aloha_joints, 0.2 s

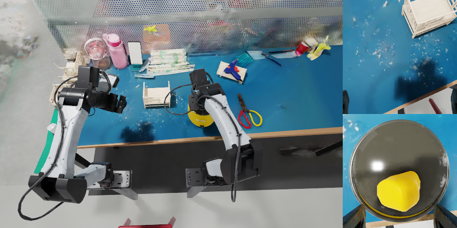R joints 14 76 67 -61 15 9, 290 -202 181, 39 -16 -91, 1 -98 18, 66. L joints -7 67 76 -69 9 10, 265 174 259, 48 -21 -85, -33 -94 4, 98. Camera -161 -34 940, 47 -3 -88, -3 -100 2
[-0.118, 1.168, 1.330, -1.203, 0.152, 0.172, 1.00, 0.244, 1.319, 1.171, -1.063, 0.255, 0.150, 0.67]

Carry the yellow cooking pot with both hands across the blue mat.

[-0.240, 1.128, 1.218, -1.017, 0.190, 0.146, 1.00, 0.166, 1.258, 1.217, -1.157, 0.187, 0.024, 0.68]
